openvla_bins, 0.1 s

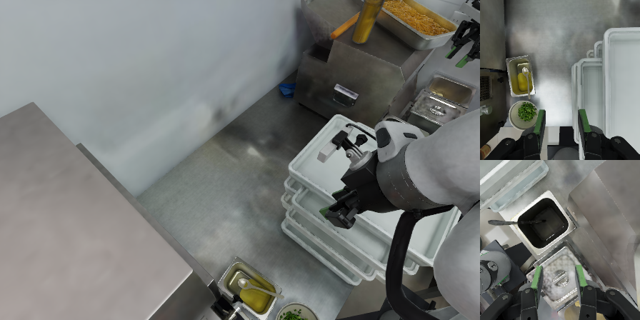R 698 -325 817, -25 61 75, -23 -79 56, 45. L 189 92 515, -26 36 90, 66 -61 44, 45. Camera 910, 0 -58 -82

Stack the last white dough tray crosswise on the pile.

128 128 128 128 128 128 128 128 128 128 128 128 128 128
